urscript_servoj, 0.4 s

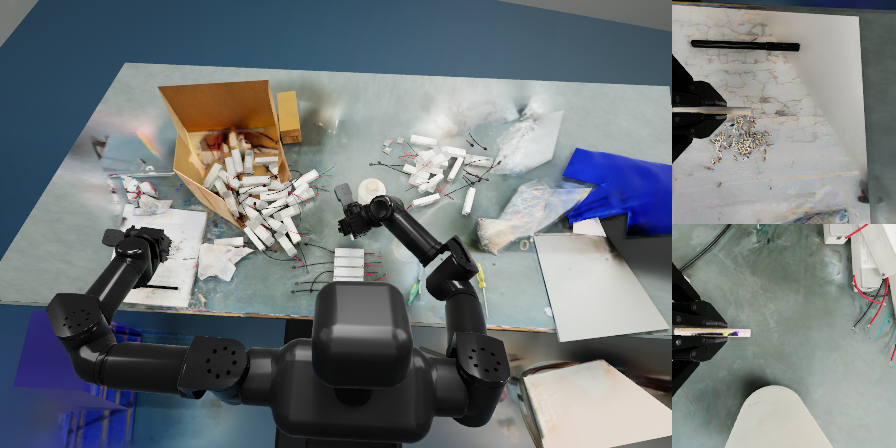R joints -50 -10 61 -66 -104 66 -58, 472 5 46, 19 9 -98, 41 -91 -1, 8. L joints -72 88 -106 -87 169 -4 57, 330 624 79, 1 20 -98, 100 -4 0, 7. Camera 37 37 1213, 36 1 -93, 5 -100 1
servoj([-0.8773, -0.1727, 1.0588, -1.1457, -1.8065, 1.1510, -1.0184]) # right
rq_move(236) # right
servoj([-1.2635, 1.5434, -1.8514, -1.5250, 2.9527, -0.0694, 0.9900]) # left
rq_move(238) # left

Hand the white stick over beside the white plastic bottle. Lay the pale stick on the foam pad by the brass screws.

servoj([-0.9134, -0.1271, 1.1357, -1.0543, -1.7553, 1.1024, -0.9196]) # right
rq_move(255) # right
servoj([-1.2283, 1.4821, -1.8808, -1.3679, 2.9765, 0.0121, 0.9189]) # left
rq_move(255) # left
